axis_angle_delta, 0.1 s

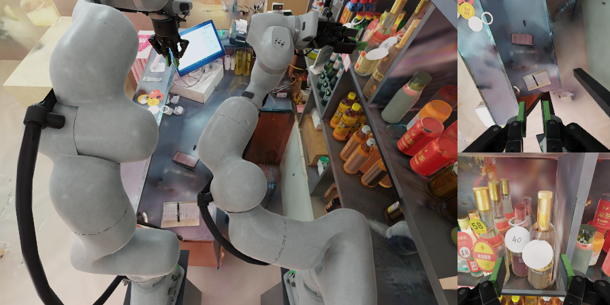R 595 -354 562, 7 -99 -10, -100 -7 6, 73. L 612 243 448, -1 0 -100, -22 -98 0, 24. Camera -123 13 991, 55 2 -83, 4 -100 0

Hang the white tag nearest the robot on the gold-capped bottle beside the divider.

right position: -0.6 0.7 -0.1; rotation: -0.39 -0.01 -0.92 1.3; gripper: 7.3
left position: 0.0 0.0 0.0; gripper: 2.4
